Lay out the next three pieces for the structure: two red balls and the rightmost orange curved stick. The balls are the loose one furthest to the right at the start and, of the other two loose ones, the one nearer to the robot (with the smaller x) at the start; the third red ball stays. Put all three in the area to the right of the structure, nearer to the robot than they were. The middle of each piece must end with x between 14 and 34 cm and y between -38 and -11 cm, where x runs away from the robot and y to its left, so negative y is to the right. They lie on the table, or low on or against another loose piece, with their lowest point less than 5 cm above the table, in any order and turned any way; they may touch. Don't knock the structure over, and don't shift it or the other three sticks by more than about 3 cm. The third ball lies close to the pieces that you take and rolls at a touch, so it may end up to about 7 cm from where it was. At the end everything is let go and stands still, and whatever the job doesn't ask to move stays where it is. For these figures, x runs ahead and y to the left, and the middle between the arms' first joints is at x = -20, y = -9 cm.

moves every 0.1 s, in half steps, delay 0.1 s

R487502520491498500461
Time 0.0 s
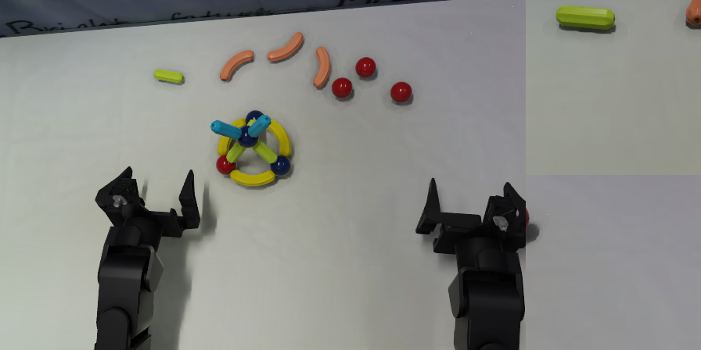C575 R553670283509536593600500490099e551669162 L436672292507538592600501492099e415668173

R478506543479496501461 L496498500
R461494575477492501475 L496498500
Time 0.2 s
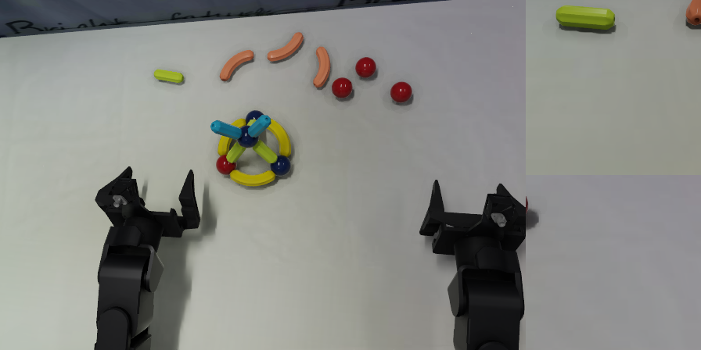C575 R552672283508542590600500491075e552669165 L436672292507538592600501492099e415668173

R455494587472490501500
R448502588470490502500
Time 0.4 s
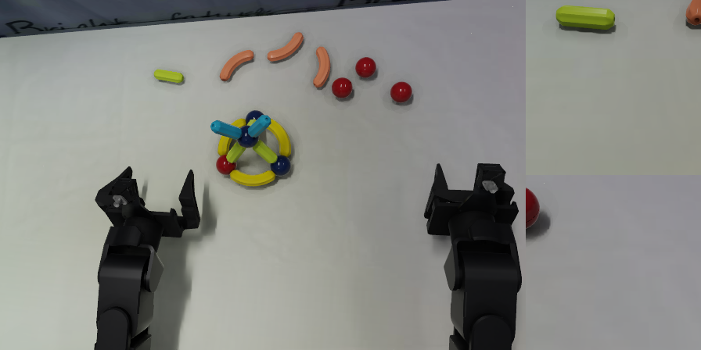C575 R549671291506550586600499494057e552669174 L436672292507538592600501492099e415668173

R447508585468490501500
R448510583468490501500
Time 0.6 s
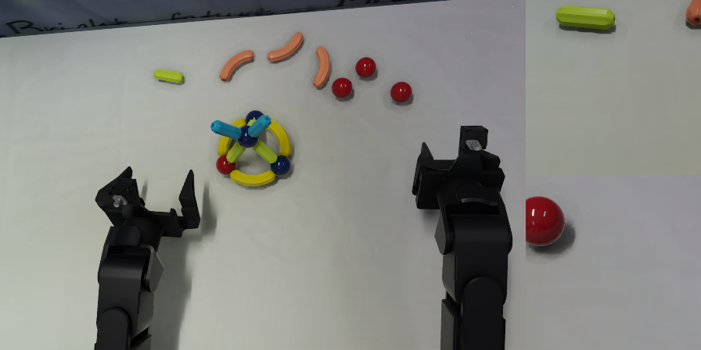C575 R545671299503560580600499497058e551667186 L436672292507538592600501492099e415668173

R451510582468492501500
R460512565472494501500
